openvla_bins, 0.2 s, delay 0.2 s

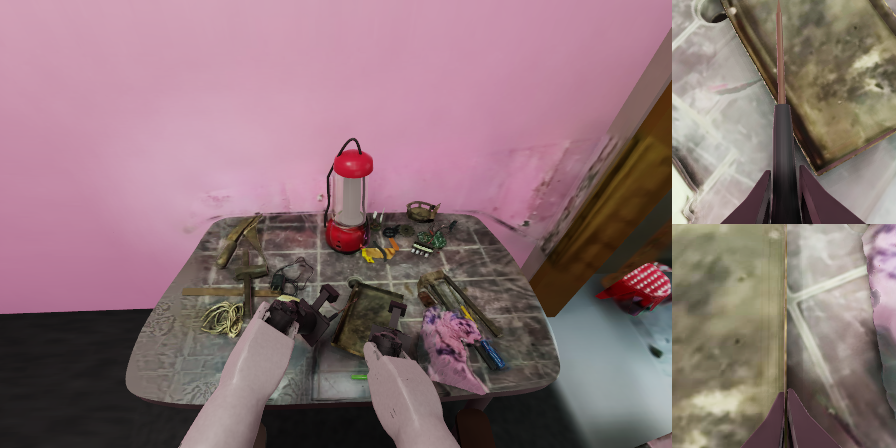R 152 316 916, 23 19 95, 93 24 -28, 2. L -33 266 884, 44 31 85, 66 52 -53, 18. Base. Camera 896, 1 -72 -69

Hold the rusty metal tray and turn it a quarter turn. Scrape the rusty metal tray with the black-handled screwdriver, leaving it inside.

145 129 128 128 149 137 0 128 128 128 128 128 128 0 128 128 128
